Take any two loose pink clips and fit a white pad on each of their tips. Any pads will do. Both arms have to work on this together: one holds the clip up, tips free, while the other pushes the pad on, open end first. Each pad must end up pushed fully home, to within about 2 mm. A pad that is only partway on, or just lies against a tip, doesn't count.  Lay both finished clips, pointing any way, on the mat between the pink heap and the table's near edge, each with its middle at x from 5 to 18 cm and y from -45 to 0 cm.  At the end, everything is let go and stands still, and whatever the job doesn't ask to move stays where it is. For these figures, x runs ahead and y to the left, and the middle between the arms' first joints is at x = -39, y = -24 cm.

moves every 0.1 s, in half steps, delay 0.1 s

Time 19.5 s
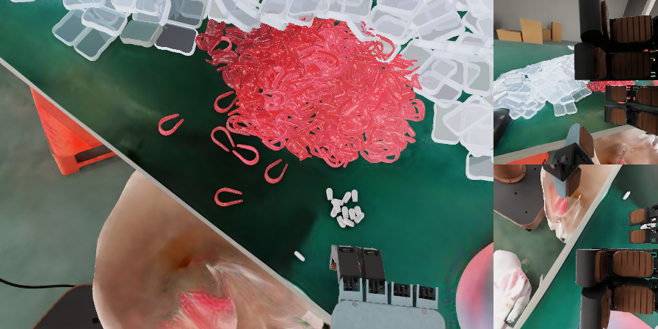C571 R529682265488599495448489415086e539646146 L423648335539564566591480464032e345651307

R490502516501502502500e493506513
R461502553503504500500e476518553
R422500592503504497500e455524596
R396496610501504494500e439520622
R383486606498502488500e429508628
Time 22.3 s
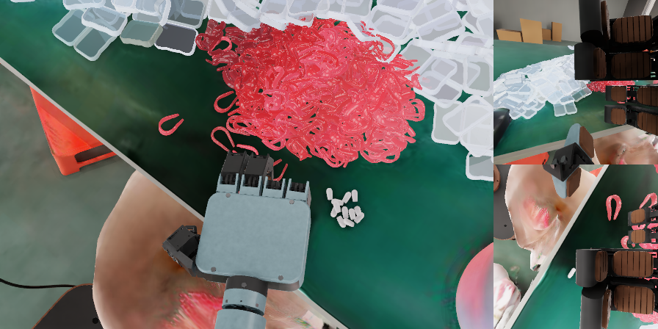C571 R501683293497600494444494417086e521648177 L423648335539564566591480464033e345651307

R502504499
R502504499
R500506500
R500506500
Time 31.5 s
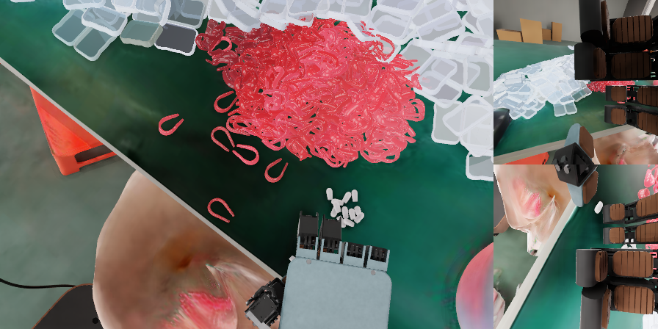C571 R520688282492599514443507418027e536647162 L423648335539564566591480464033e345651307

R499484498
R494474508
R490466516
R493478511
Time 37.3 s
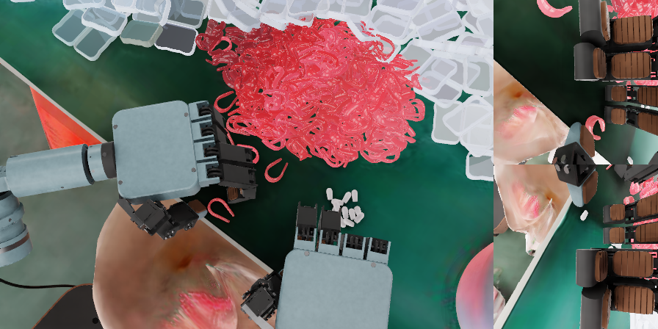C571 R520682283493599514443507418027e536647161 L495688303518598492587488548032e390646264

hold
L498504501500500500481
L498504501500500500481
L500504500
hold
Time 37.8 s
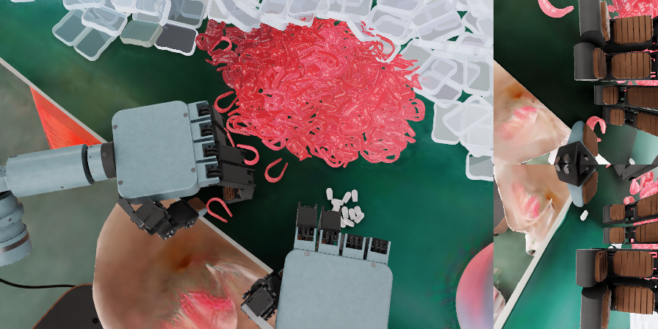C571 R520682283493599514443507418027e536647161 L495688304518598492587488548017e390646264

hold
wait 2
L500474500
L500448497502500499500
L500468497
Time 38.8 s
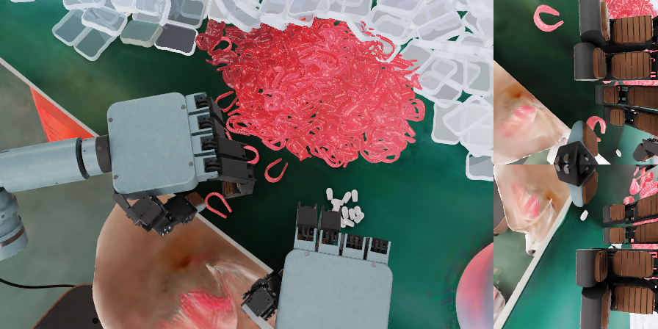C571 R520682283493599514443507418027e535647162 L495682304518598493587488548018e389646262

R500502503500500497500e497502503
R497506505498504488500e485506507
R492508506495506478500e470512511
R487510506495506475500e462514513
R488508504495508478500e463512512
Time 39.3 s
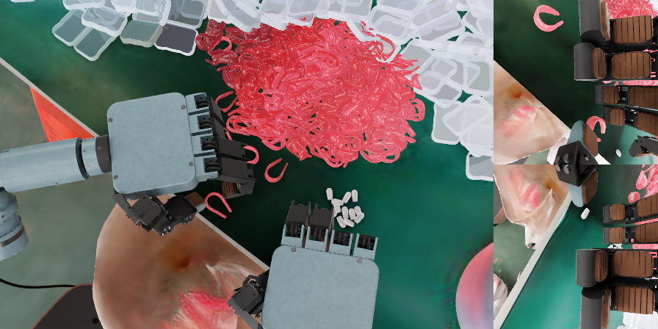C571 R519683284506599511441512420027e532649163 L495682303518598493587488548018e389646262

R491504502497506487500e475508507
R494500502e491504502
hold
hold
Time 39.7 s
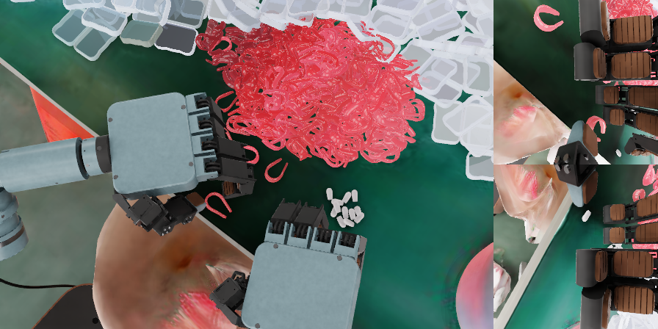C571 R518684284515599509440516422027e527650165 L495682303518598493587488548018e389646262

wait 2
Le502498499
L503500497497500503500e503498500
L503498495494502502500e504498505
L504496492491506502500e505498506
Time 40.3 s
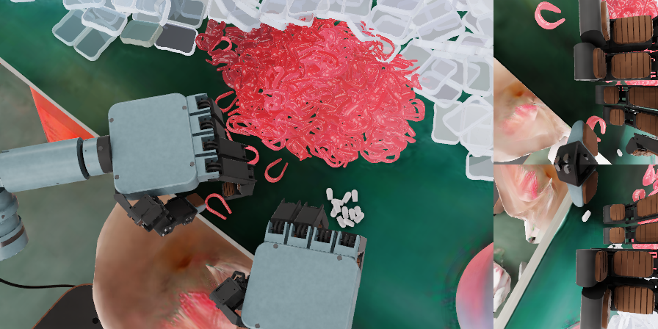C571 R518684284515599509440516422027e527650165 L495683303517598491587490548018e389646262

L505496491487506503500e508498509
L505496491487506506500e508498509
L507496489484506508500e509496511
L507496489481506508500e510496512
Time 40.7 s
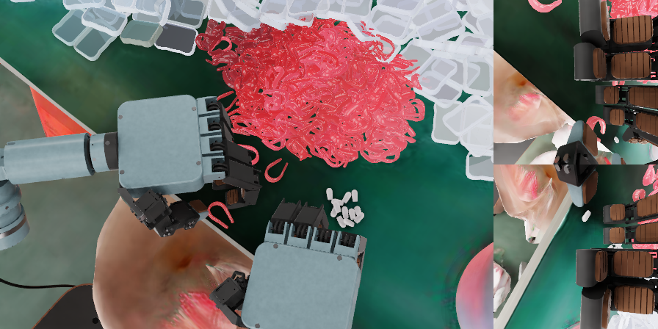C571 R518684284515599509440516422027e527650165 L496682300512597479590498544018e390646264

L505494491481506508500e511496514
L505494493480504511500e511496514
L505494493477502513500e513494513
L505492496476502512500e514494514
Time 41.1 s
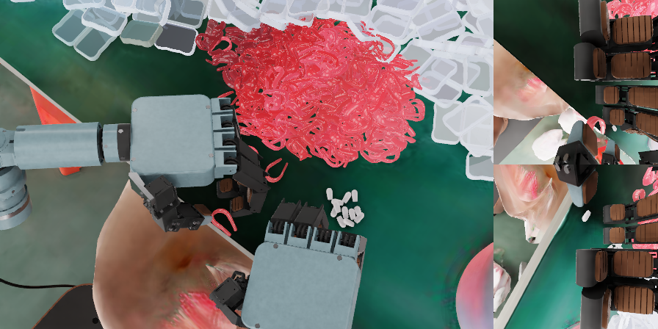C571 R518684284515599509440516422027e527650165 L497681297504592462591513540018e393645267

L504492499476500512500e514494517
L504492502476498515500e513494515
L504492505476496515500e514492517
L505490509476494515500e513492515
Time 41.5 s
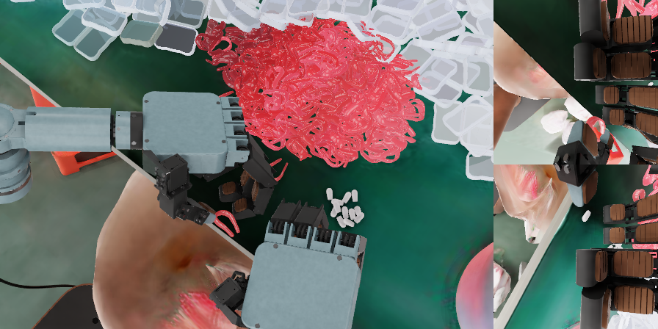C571 R518684284515599509440516422027e527650165 L498679297495582444588530536018e396644270

L505492509476494515500e513492515
L504492512480492514500e511492514
L505492516480490514500e511492514
L507490518480490511500e511492514
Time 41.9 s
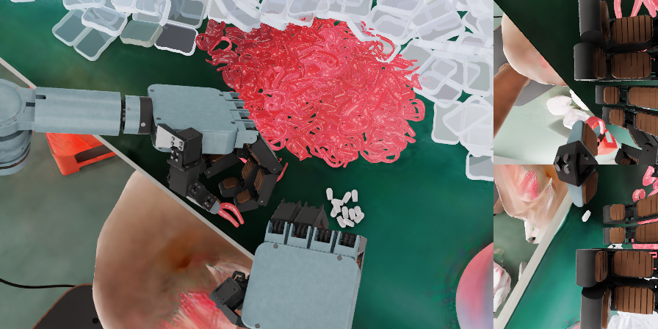C571 R518684284515599509440516422027e527650165 L499677299491570429582546534018e398642273

L505490516482488510500e510492512
L505494516485488510500e508494509
L505494516486490509500e509494511
L504494515488492507500e508494509
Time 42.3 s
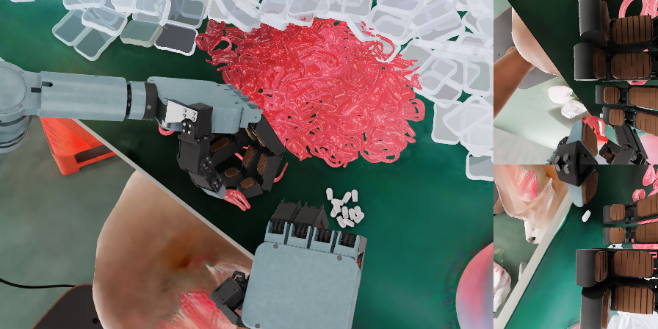C571 R518684284515599509440516422027e527650165 L500675302493558419575557534018e400641276

L504496512492494506500e506494508
L504496507495496504500e504496505
L502498506497496503500e501498502
Le500500500
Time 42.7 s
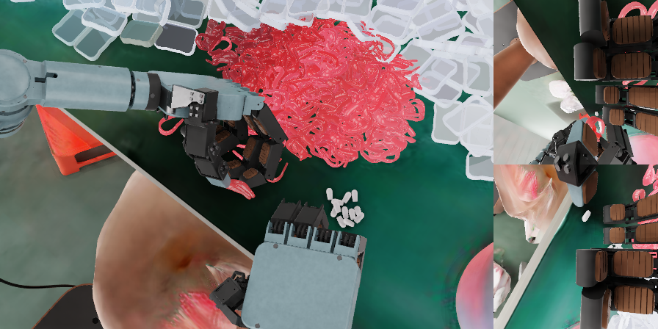C571 R518684284515599509440516422027e527650165 L501674304495553415571562534018e401640277

hold
hold
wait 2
R504502499499498498494
R510504500499496496494
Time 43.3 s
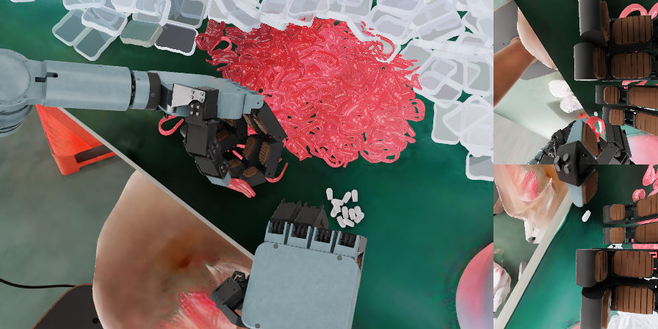C571 R518684284515599509440516422027e527650165 L501674305495552415570562534018e401640277

R511504501
R511504501499498496500
R510504500
R508502501500498497500
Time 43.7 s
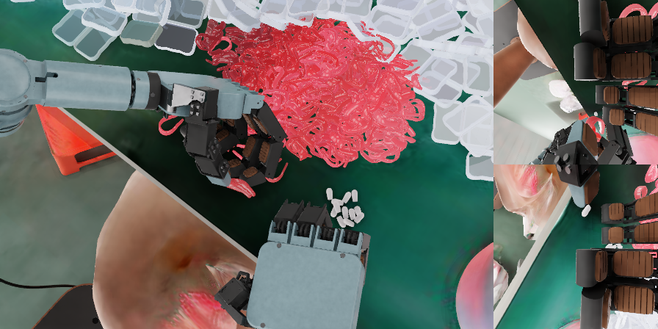C571 R520685284517598509442517420022e529649165 L501674305495552415570562534018e401640277

R507502499
R507502499500498497500
R504502499
R503504500
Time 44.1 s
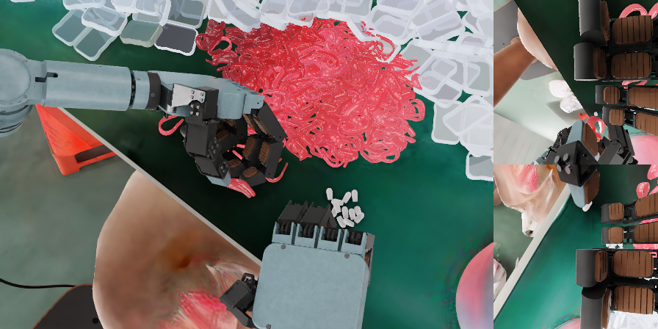C571 R521685284518598510443519420022e531649165 L501674305495552415570562534017e401640277

R500506500
R500504500
R500504500
R500504500
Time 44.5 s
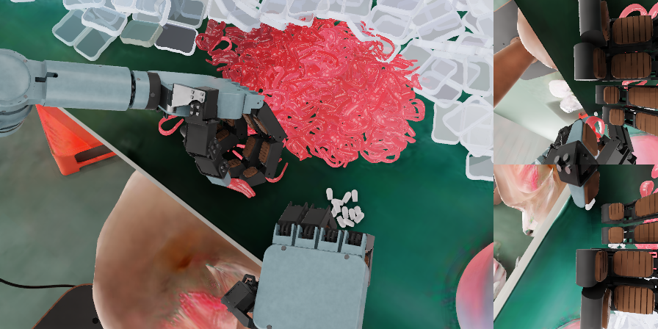C571 R521686284519598509444518420022e531649165 L501674305495552415570562534017e401640277

R500504500
R501504502
R501504502
R500504500
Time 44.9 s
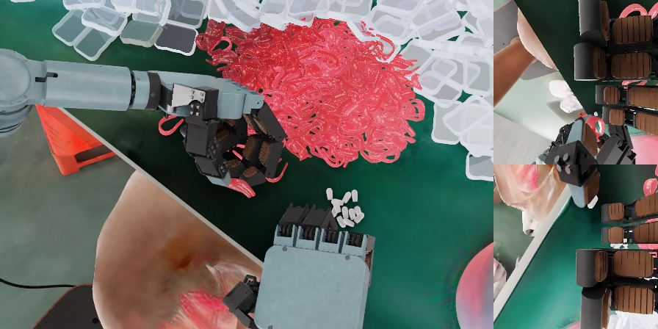C571 R522687284519598509443518420022e531649165 L501674305495552415570562534017e401640277

R500506500
R502506499
hold
hold
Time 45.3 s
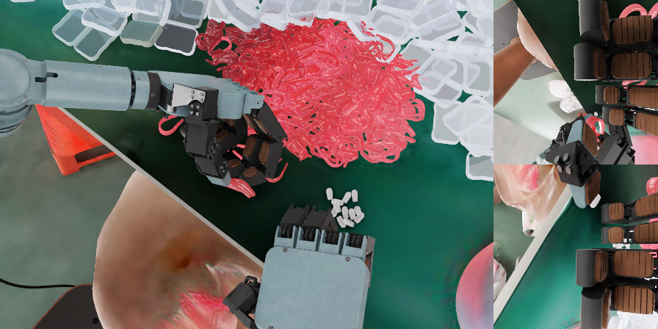C571 R522688284519598509443518420021e531648166 L501674305495552415570562534017e401640277

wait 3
R498502501500500500492
R498504501500500500492
R500504500
hold
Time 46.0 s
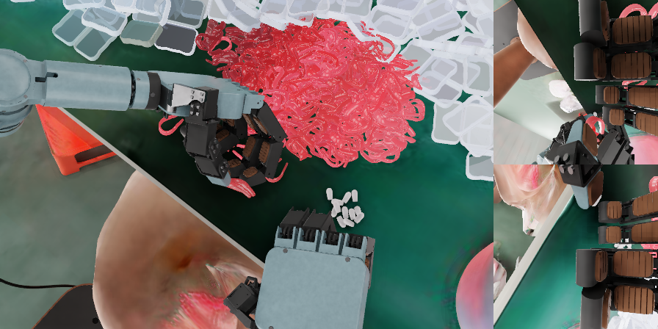C571 R522689284519598509443518420013e531648166 L501674305495552415570562534017e401640277

hold
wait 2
R500502500498500501494
R500504500500500503494
R500504500
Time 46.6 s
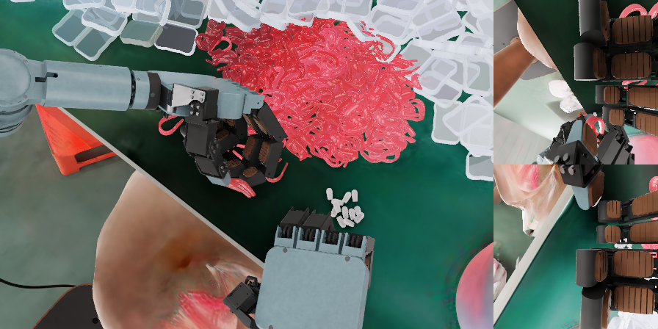C571 R522689284518598509443518420008e531648166 L501674305495552415570562534017e401640277

hold
hold
hold
hold
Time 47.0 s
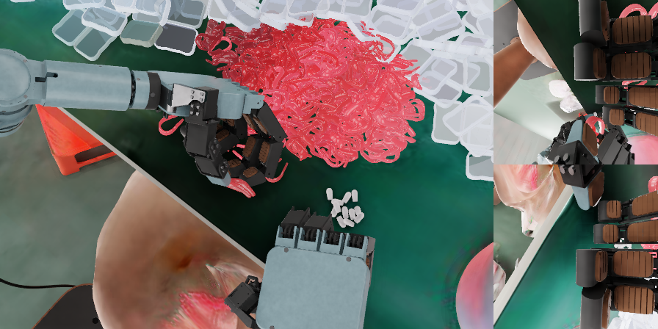C571 R522689284518598510443518420007e531648166 L501674305495552415570562534017e401640277

R500478500
R500456500
R497470500
R499494498
hold
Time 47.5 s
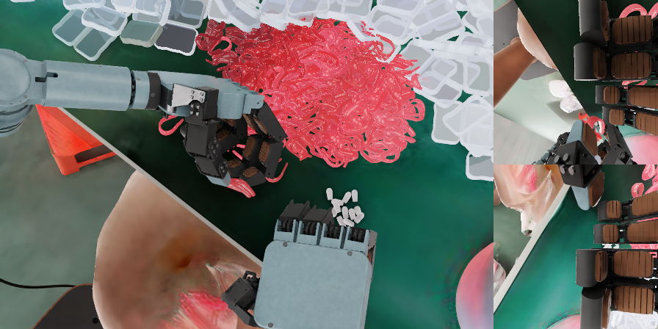C571 R521683285518598510443518420007e531649165 L501674305495552415570562534017e401640277

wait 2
R499500506501500502500e498500504
R495494517508502504500e494500515
R492486528517504505500e490498529
R483478537524502504500e486496540
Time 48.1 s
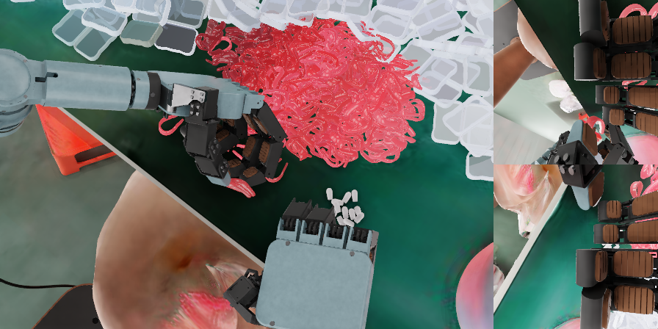C571 R521683286516598514442520421007e530649167 L501674305495552415570562534017e401640277

R476470540527498501500e484494544
R468462539530494502500e481494544
R464460535530490502500e482492541
R465464526523490499500e485492533
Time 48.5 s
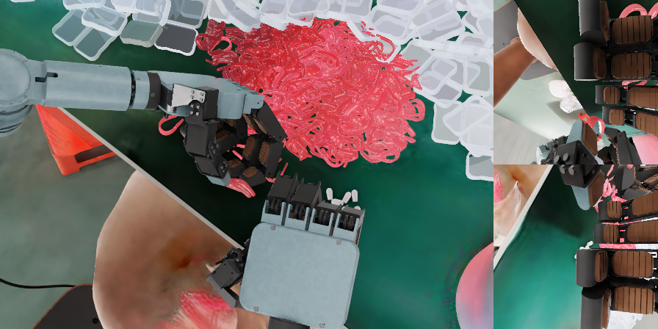C571 R515676295512593535443535426007e527647175 L501674305495552415570562534017e401640277

R476478515514494499500e491496520
R491492505506498501500e496498508
hold
hold
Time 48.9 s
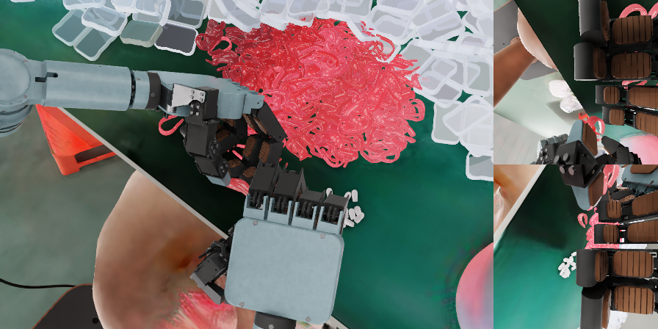C571 R511672297511589544445542427007e526647179 L501674305495552415570562534017e401640277

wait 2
R497498503498502494500e497500503
R489492509493506485500e488502504
R485488513493506488500e485502507
R489492506e493500504
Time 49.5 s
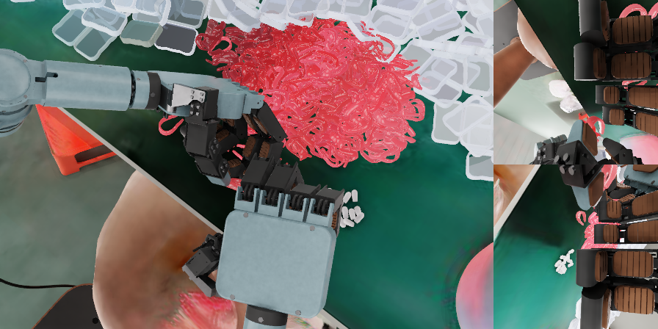C571 R510671299518590540447544428007e525647180 L501674305495552415570562534017e401640277

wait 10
R500502500
hold
hold
hold
hold
hold
R498502501
R497502503
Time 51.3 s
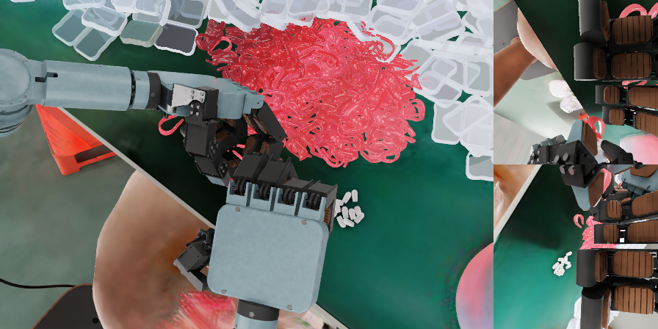C571 R509670299519590540446543428007e524647180 L501674305495552415570562534017e401640277

hold
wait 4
R498498501
R497496503
R496498501
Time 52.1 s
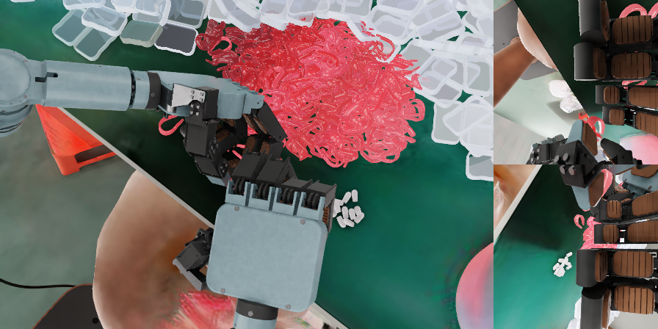C571 R509671300519590540446543428007e523647180 L501674305495552415570562534017e401640277

hold
hold
hold
R498498501
R497496503
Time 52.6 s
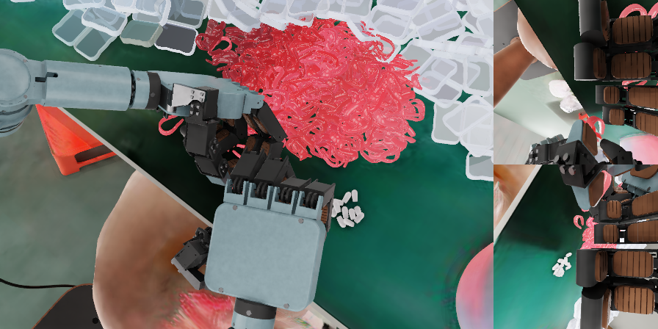C571 R509670300519590540446543428007e523647181 L501674305495552415570562534017e401640277

hold
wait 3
R500498503
R498498504
hold
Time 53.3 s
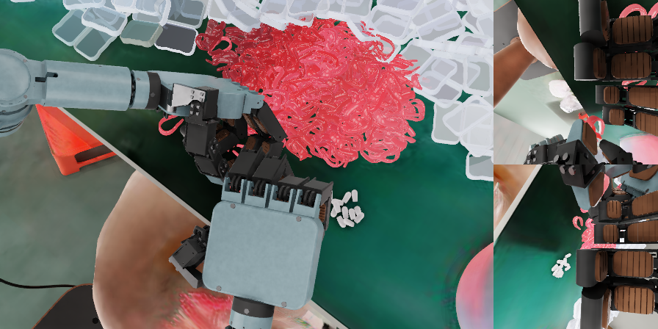C571 R508670300519590540446543428007e523647181 L501674305495552415570562534017e401640277

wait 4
R498500501
R497500503
R497500503
R497500503
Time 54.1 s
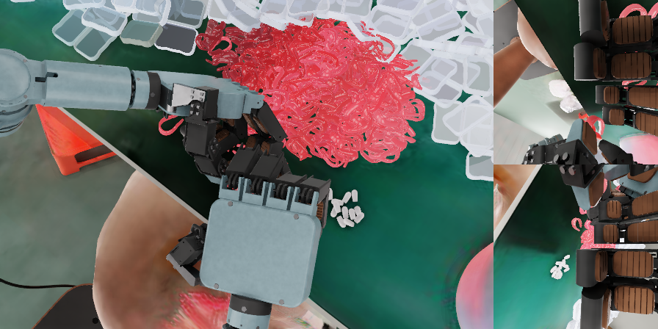C571 R507670301519590540446543428007e522647181 L501674305495552415570562534017e401640277

hold
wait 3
R498498501
R497496503
hold
